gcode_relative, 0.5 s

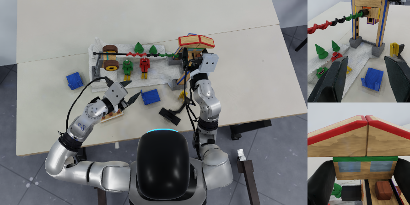R 412 -120 214, 100 10 -2, 8 -95 -29, 63. L 284 90 199, 60 -74 -31, -79 -59 -13, 44. Camera -32 36 1013, 31 -1 -95, -4 -100 0

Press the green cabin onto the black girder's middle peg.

T1 G91 G1 X0.3 Y0.4 Z-0.8 A-0.3 B0.7 C0.2 S77.5
T2 G91 G1 X0.0 Y0.0 Z0.0 A0.0 B0.0 C0.0 S45.4
